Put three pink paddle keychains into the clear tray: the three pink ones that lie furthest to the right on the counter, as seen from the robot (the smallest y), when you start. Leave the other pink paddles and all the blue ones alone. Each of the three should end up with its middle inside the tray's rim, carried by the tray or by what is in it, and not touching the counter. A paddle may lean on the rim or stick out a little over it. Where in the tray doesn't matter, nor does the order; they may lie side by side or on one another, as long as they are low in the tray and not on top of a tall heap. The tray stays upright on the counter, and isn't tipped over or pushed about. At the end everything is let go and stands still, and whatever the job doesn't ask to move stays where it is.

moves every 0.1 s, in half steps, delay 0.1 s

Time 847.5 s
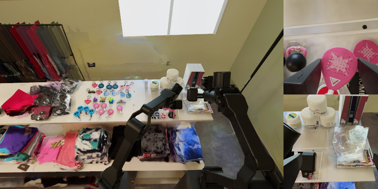C548 R571635372500563577600503498087 L534695396502590544600502492039

L500498503
hold
hold
hold
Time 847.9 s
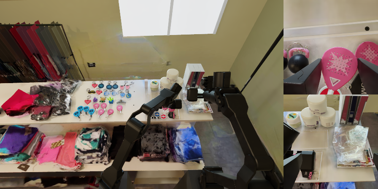C548 R571635372500563577600503498087 L534695397501590544600502493039

hold
L502516513
L502538523
L500542517
L499536506
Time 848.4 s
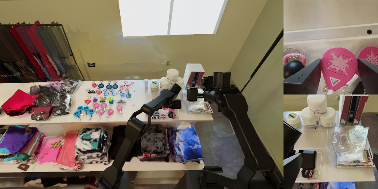C548 R571635372500563577600503498087 L534699400501589545600502493039

L500520500500500500514
L500508500500500500514
L500504500500500500508
hold
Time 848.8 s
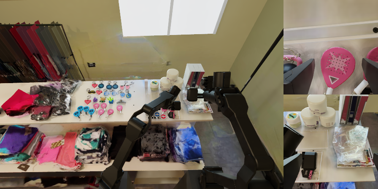C548 R571635372500563577600503498087 L534702400501589545600502493053

hold
hold
hold
L493466493
L486432483
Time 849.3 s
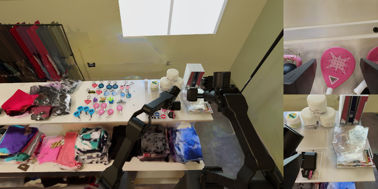C548 R571635372500563577600503498087 L534702399501589545600502493052

L446438487500498500507
L409458497500498500507
L385486504498496501500
L380498508
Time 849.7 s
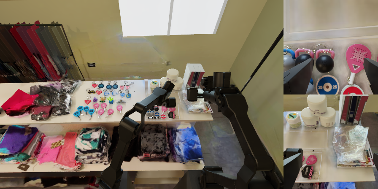C548 R571635372500563577600503498087 L521691398501590545600502494059

L383502508501496502500
L383502508
L381502509500496500500
L381502509
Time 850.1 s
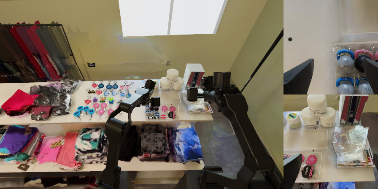C548 R571635372500563577600503498087 L497691400499589545600503497058

L383502508501496502500
L383504508
L384506507500496500500
L383512505
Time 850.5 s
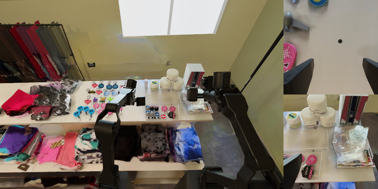C548 R571635372500563577600503498087 L474691402498589545600502499058

L393516506500498500500
L406518503501498502500
L451510501
L484506499
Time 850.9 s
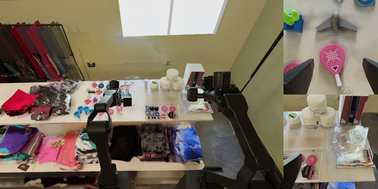C548 R571635372500563577600503498087 L453694403497589545600502501058

hold
hold
hold
hold
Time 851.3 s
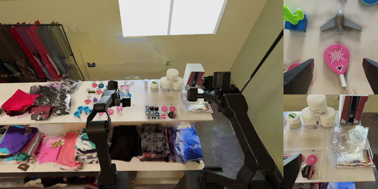C548 R571635372500563577600503498087 L453694403498589545600502501058

hold
L500518507
L497532517
L498540514
L498542511
L499534506
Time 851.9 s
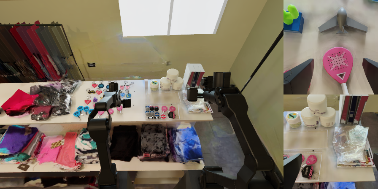C548 R571635372500563577600503498087 L453700405498589545600502501058

L501524502
L500512500500502500495
L498504501500500500495
L500502500500500500492
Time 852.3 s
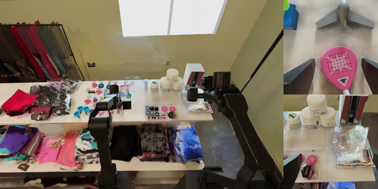C548 R571635372500563577600503498087 L453705405498589545600502501052

L500500500500500500492
L502500499500502500495
L500498500500500500492
L501498502500500500492
